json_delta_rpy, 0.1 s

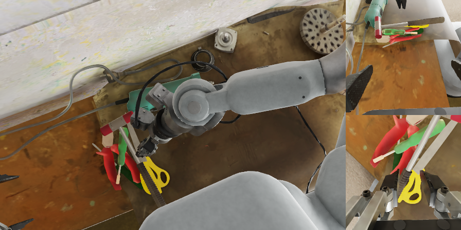R 277 37 110, -5 44 -90, 53 -75 -39, 31. L 266 321 191, 0 -78 -63, -100 0 0, 100. Camera 96 29 1292, 19 -8 -98, -39 -92 0

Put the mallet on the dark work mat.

{"right": {"position": {"x": -0.3, "y": 2.8, "z": -2.2}, "rotation": {"roll": -3.2, "pitch": 0.6, "yaw": -2.6}}}
